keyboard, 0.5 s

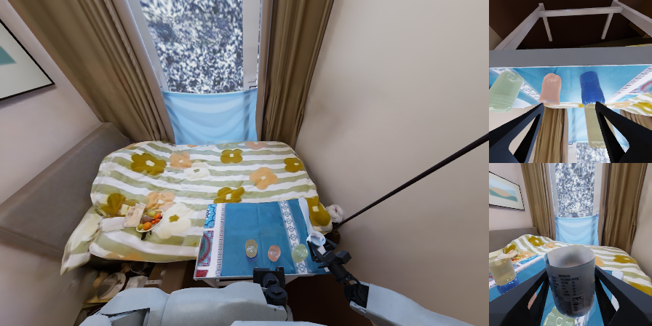R 315 680 216, -48 -13 87, 87 5 49, 63. L 97 783 123, 0 85 53, -100 0 0, 83. Base. Head 0 43. Camera 904, 0 68 73, 100 0 0

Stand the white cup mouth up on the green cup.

R> a30 f43 s15 i3 l1 x6
